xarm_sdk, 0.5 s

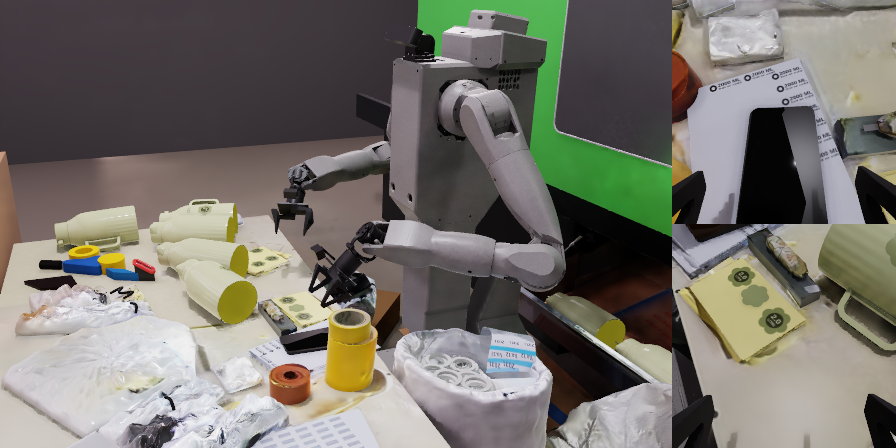R 429 -211 179, 36 70 -62, 89 -45 1, 89. L 480 226 157, 72 1 -69, 1 -100 -1, 90. Camera 970 1699 925, -32 -88 -34, -94 34 0
right.set_servo_cartesian([428.8, -210.7, 178.9, 179.2, -51.7, 63.9])
right.set_gripper_position(836)
left.set_servo_cartesian([479.5, 225.9, 156.7, -179.5, -46.0, 0.0])
left.set_gripper_position(846)

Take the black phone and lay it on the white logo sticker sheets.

right.set_servo_cartesian([428.8, -210.8, 178.8, 179.2, -51.7, 63.9])
right.set_gripper_position(850)
left.set_servo_cartesian([477.7, 225.0, 153.8, -179.7, -45.1, -0.1])
left.set_gripper_position(850)
